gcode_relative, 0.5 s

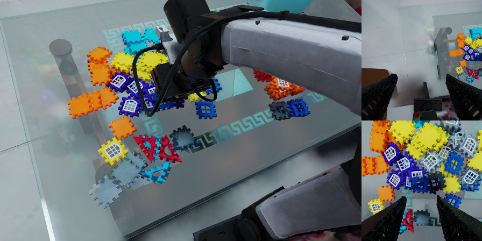R 329 -172 74, 29 9 -95, 9 -99 -6, 61. L 274 272 318, 49 1 -87, -1 -100 -2, 94. Camera 44 -6 543, 39 -30 -87, -34 -93 16

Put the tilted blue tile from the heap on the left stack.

T1 G91 G1 X2.5 Y4.9 Z-23.3 A0.2 B0.0 C-0.2 S61.7
